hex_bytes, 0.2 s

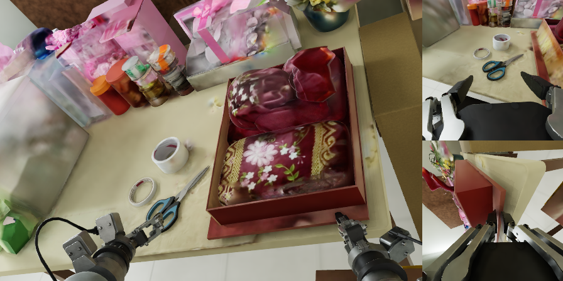R -112 682 407, -27 41 87, -7 90 -44, 13. L -524 607 482, -14 57 81, 98 0 18, 97. Camera 705, -36 63 69, 87 50 0

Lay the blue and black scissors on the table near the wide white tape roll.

7FB807806800800800FFF800800800800800800095
